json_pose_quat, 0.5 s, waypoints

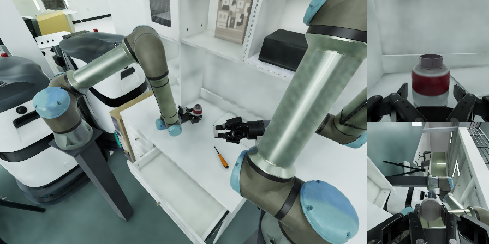R 247 -142 335, -36 92 -14, -5 13 99, 43. L 620 84 57, 86 -47 -20, -48 -88 0, 87. Camera -261 -226 870, 65 31 -70, 43 -90 0
{"right": {"position": [0.247, -0.142, 0.335], "rotation": [0.118, 0.139, -0.742, -0.645], "gripper": 0.043}, "left": {"position": [0.620, 0.084, 0.057], "rotation": [0.155, 0.752, -0.192, 0.612], "gripper": 0.087}}

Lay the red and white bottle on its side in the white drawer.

{"right": {"rotation": [0.119, 0.139, -0.742, -0.645], "gripper": 0.003}, "left": {"position": [0.621, 0.084, 0.056], "rotation": [0.154, 0.752, -0.193, 0.611], "gripper": 0.047}}
